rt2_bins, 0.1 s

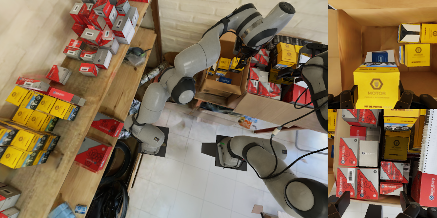R 370 -414 409, 17 -2 -99, -8 -100 0, 86. L 511 -211 319, 1 5 -100, 99 -15 0, 63. Camera -48 129 1054, 25 11 -96, 15 -99 -7

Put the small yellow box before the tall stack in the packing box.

0 128 128 128 128 128 128 9 128 127 118 128 128 128 73
